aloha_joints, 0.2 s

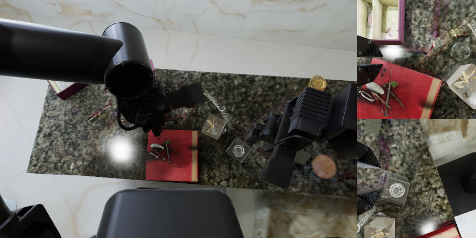R joints 47 -102 -51 -139 -2 -12 83, 277 -234 107, 0 0 -100, 34 94 0, 37. L joints 53 157 62 -116 137 63 26, 317 67 77, 6 1 -100, -94 -35 -5, 11. Camera 143 -13 742, 29 2 -96, 7 -100 0
[0.917, 2.732, 1.083, -2.027, 2.387, 1.091, 0.455, 0.11, 0.824, -1.779, -0.887, -2.428, -0.038, -0.210, 1.453, 0.36]

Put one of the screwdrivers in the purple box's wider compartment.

[0.930, 2.792, 1.089, -2.046, 2.489, 1.049, 0.502, 0.10, 0.824, -1.779, -0.887, -2.428, -0.038, -0.210, 1.453, 0.36]
